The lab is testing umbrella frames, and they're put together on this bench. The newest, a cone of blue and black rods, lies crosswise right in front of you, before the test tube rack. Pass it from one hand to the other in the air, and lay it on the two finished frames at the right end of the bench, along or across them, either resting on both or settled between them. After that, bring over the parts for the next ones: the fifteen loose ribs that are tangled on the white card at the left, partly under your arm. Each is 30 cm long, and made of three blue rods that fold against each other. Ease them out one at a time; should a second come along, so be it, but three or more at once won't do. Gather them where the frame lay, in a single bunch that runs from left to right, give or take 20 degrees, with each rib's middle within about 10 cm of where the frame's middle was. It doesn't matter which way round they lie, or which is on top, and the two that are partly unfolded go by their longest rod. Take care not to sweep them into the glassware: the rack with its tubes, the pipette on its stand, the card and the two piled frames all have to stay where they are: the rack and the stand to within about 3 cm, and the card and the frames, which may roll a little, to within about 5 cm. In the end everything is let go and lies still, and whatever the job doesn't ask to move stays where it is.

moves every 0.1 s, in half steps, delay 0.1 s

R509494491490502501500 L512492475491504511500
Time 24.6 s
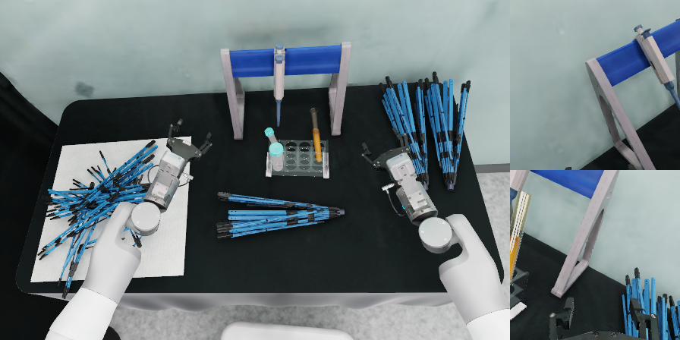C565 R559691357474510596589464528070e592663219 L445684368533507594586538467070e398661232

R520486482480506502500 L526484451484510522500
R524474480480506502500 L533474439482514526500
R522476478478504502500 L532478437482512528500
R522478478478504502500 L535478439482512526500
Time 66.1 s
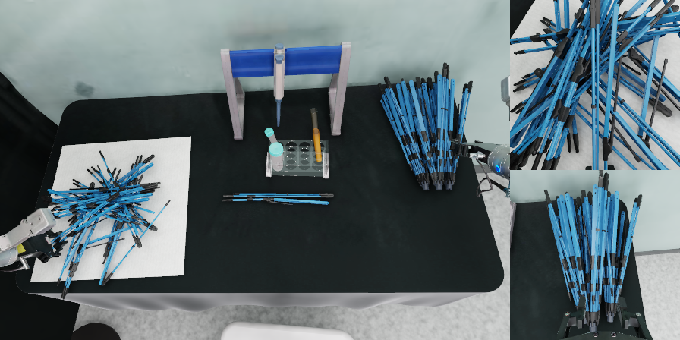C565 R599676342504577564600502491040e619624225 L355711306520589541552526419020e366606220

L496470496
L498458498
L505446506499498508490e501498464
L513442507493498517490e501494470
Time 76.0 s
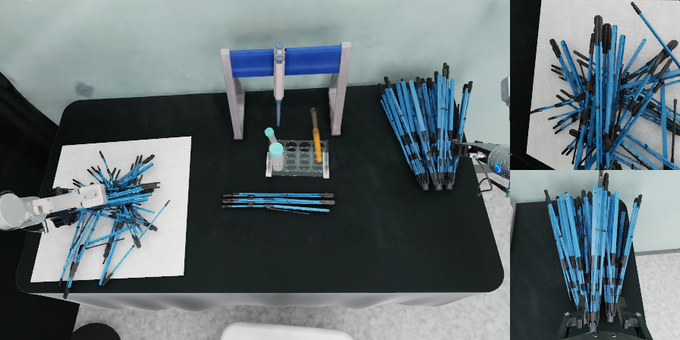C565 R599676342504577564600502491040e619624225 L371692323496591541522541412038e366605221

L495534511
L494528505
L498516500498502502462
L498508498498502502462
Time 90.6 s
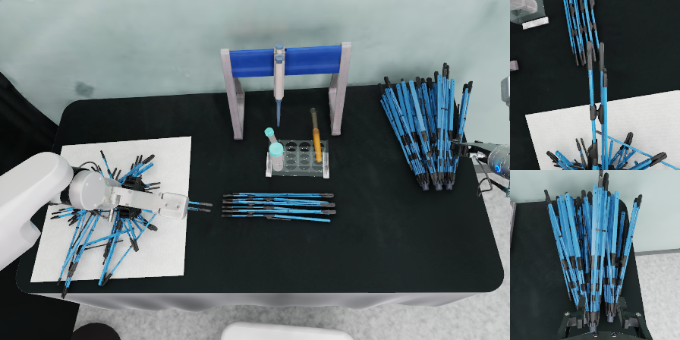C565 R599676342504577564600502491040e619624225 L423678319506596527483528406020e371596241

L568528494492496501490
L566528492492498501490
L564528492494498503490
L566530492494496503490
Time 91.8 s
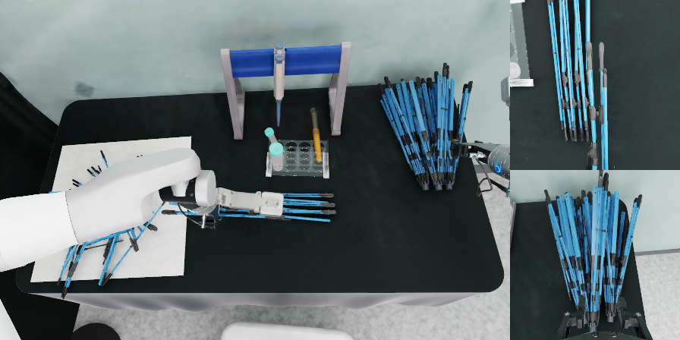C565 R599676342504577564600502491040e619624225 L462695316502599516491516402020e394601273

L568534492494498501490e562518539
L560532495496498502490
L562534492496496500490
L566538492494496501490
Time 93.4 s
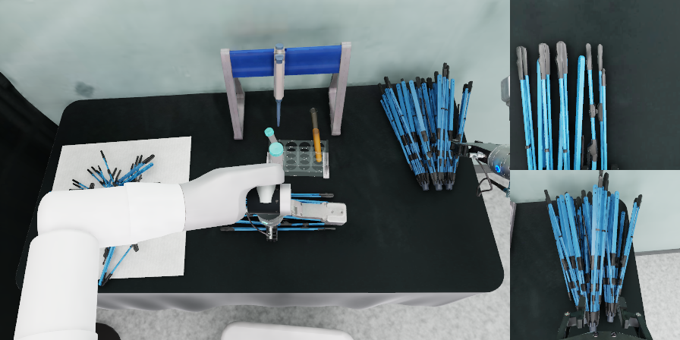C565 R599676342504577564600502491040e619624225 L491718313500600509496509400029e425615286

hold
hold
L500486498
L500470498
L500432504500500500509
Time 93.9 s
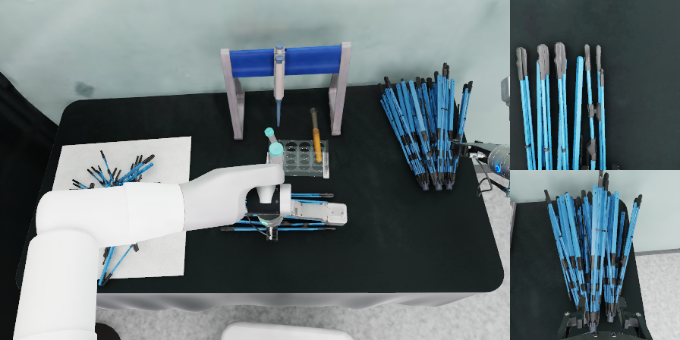C565 R599676342504577564600502491040e619624225 L491715312501600508496508400029e424612286

L500406504500500500509e492424505
L503434510504500500506e498442502
L497476512
L496500500
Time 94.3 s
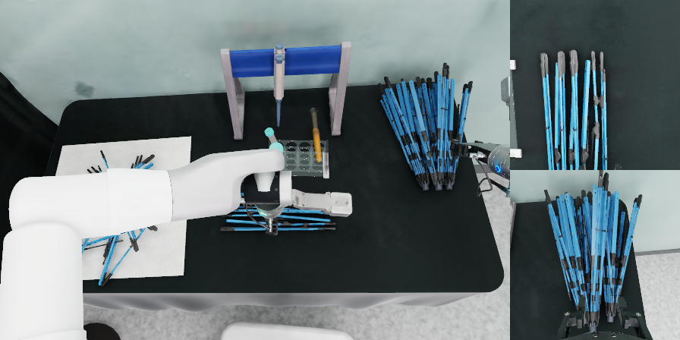C565 R599676342504577564600502491040e619624225 L492704313501600509496509400037e423604287

hold
hold
L491498511e496494498
L473492537504498498500e484488495
L445484575508496495500e463478491
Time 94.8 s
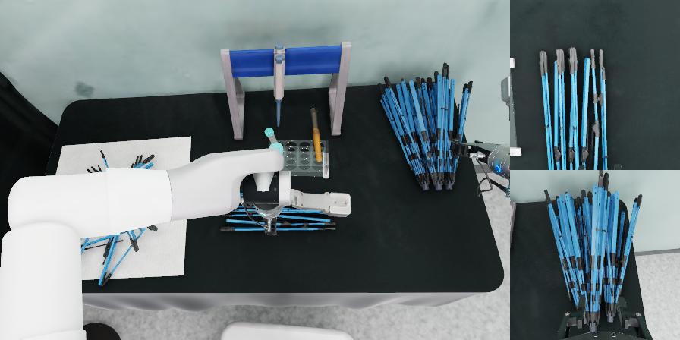C565 R599676342504577564600502491040e619624225 L491703314501600509496509400037e422603286

L409474605510494495500e446470485
L372462620512492497500e432464476
L336450621512494501500e421462467
L303442610511496505500e416462457
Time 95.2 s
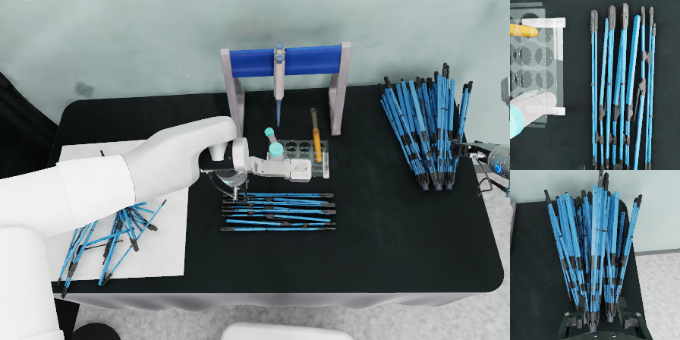C565 R599676342504577564600502491040e619624225 L466696337504599516498516401037e409596281

L275436587507496509500e413464448
L252436555501496514500e414468440
L243440520495498516500e420474433
L243446483490496517500e425482431
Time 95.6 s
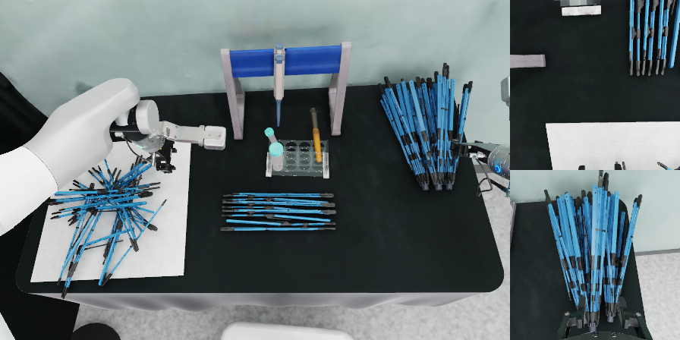C565 R599676342504577564600502491040e619624225 L425686348496598517495517402037e394591272

L259454454486494517500e434490432
L287462435484494518500e446496437
L329472427485494513500e457498446
L374480437487494509500e468500459
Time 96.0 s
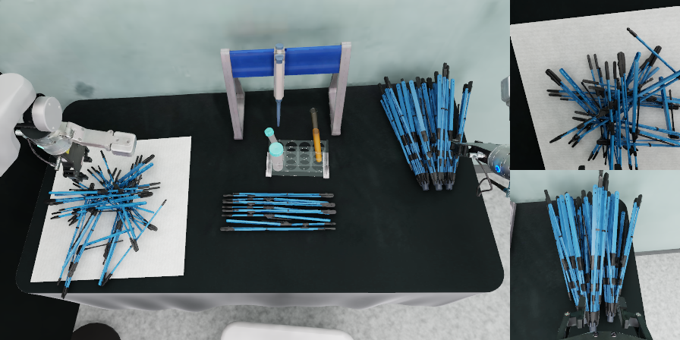C565 R599676342504577564600502491040e619624225 L378677338483598506495505400037e382589259

L424488459491496507500e484502475
L473496486e493502491
L496498498
L498500500
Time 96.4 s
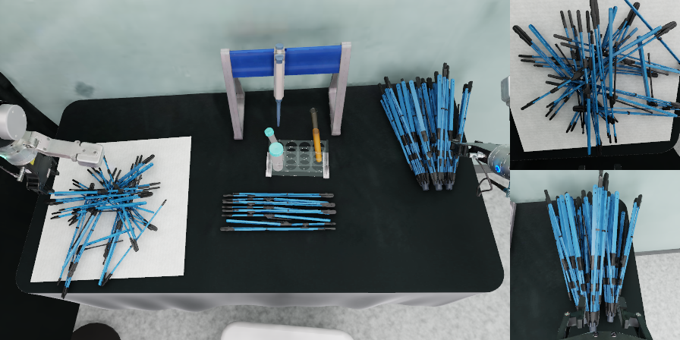C565 R599676342504577564600502491040e619624225 L365675331479598500498500400037e378589254

hold
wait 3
L487522487513496489500
L476544474524494480500
L466552463526490476500
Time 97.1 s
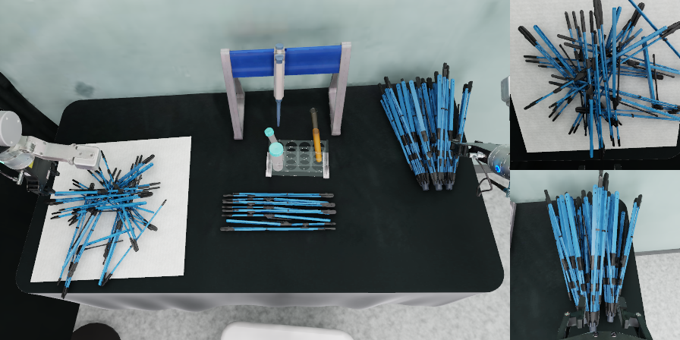C565 R599676342504577564600502491040e619624225 L363678330484598507499506400037e375591250

L471552465528492473500
L469552467528492473500e468552411
L469552465528490473500
L471556467524490478500
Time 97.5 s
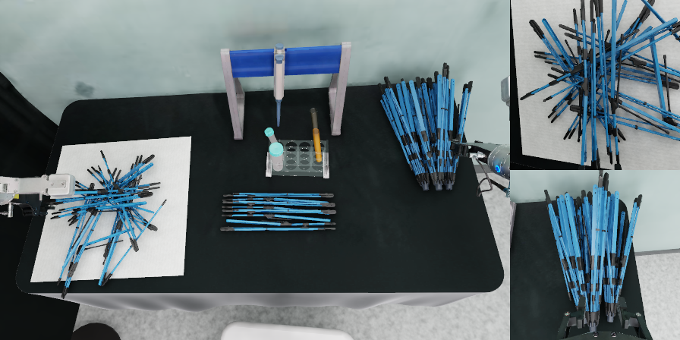C565 R599676342504577564600502491040e619624225 L356690324504595530508530405037e367601232

L473558468520492480500
L482560484515494485500
L485564493509494489500
L498554504
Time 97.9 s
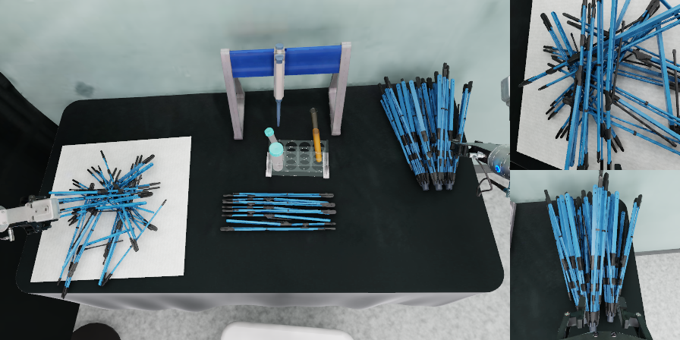C565 R599676342504577564600502491040e619624225 L353699322513590542517540410037e366603227

L501546508
L505534512
L505528508
L502516502498502502463e503512508
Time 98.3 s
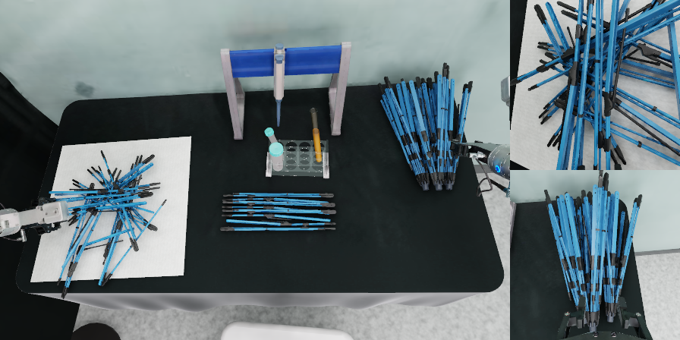C565 R599676342504577564600502491040e619624225 L353707324514589543518541410037e368603234

L502506500498502502463e500512498
L500502498500498500476
L500502498500500500477
L500502500500500500477
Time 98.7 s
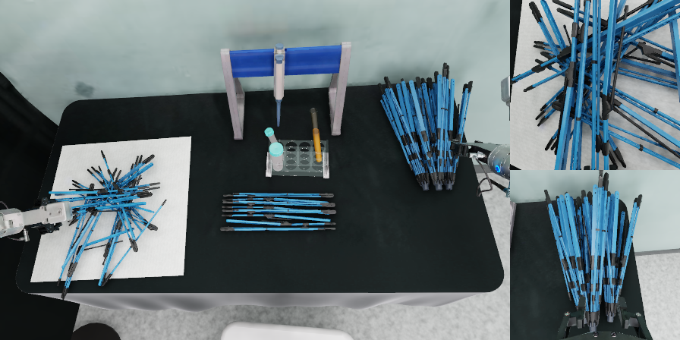C565 R599676342504577564600502491040e619624225 L353709324513590542517540410024e368605235

L500500500500500500477
L500494498
L499488494
L497470494
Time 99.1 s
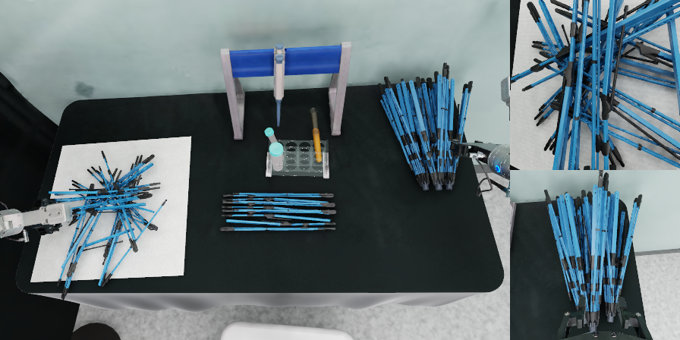C565 R599676342504577564600502491040e619624225 L353708323513590542517540410024e368605233

L498456496
L510444503501498510490
L522438504500500520490
L559430509502502522490
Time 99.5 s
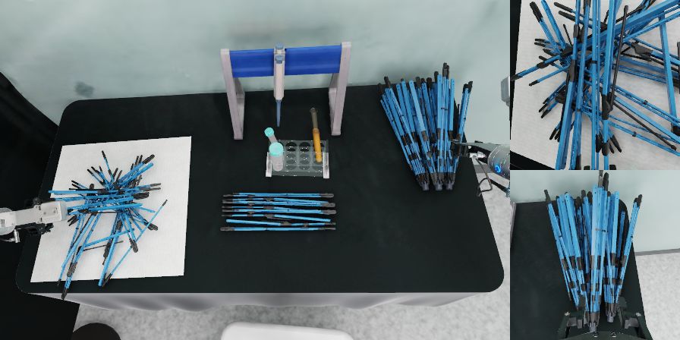C565 R599676342504577564600502491040e619624225 L353700321507591540515539409024e366604227

L579430507502500522490
L561456506503502510490
L525482506
hold
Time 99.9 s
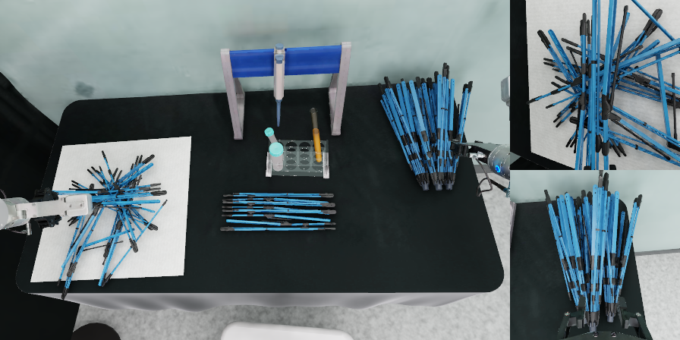C565 R599676342504577564600502491040e619624225 L364690322496591540510540409024e366604220

hold
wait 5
L530504497498502500490
L560506495496504500490
L574508493494506499490
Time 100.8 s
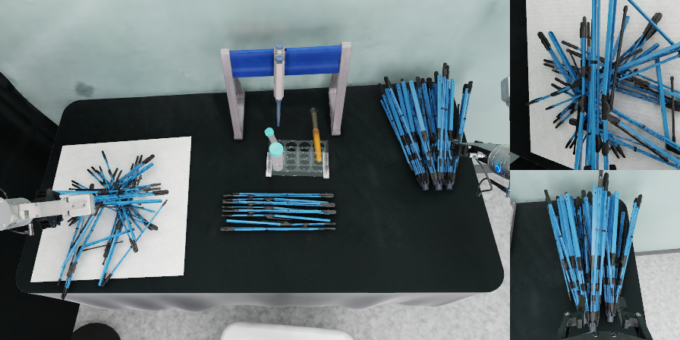C565 R599676342504577564600502491040e619624225 L367690321496592540510540409024e366604220

L573512489494504499490
L575514489494504501490
L575512489494506501490
L576512491494506499490
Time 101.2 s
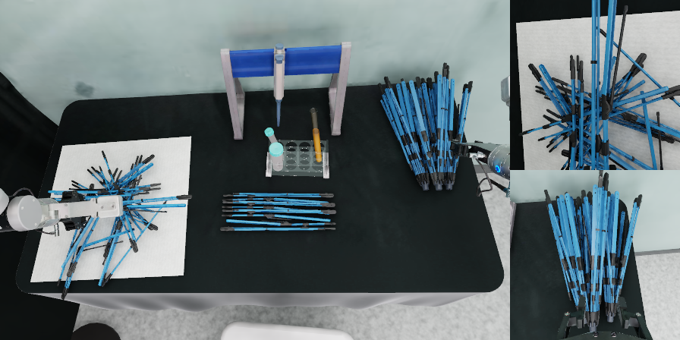C565 R599676342504577564600502491040e619624225 L381692320497593537508537407024e366604223

L573512489494504499490
L571512489494504501490
L573512489494506501490
L576512491494506499490
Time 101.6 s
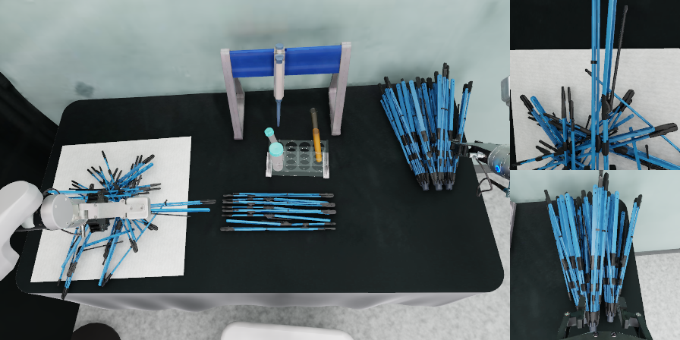C565 R599676342504577564600502491040e619624225 L396694318497594533506533406024e367603229

L573512489494504499490
L573512489494504501490
L575512489494506501490
L573512489496506500490
